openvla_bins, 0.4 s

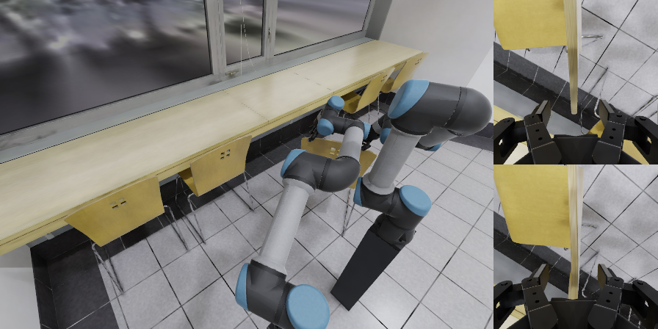R 608 -109 1332, -26 43 87, -32 80 -50, 60. L 375 -167 1411, -17 44 88, -43 77 -47, 60. Camera 941, 0 -74 -68

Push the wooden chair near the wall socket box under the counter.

128 135 139 128 128 128 121 128 136 142 127 129 127 120
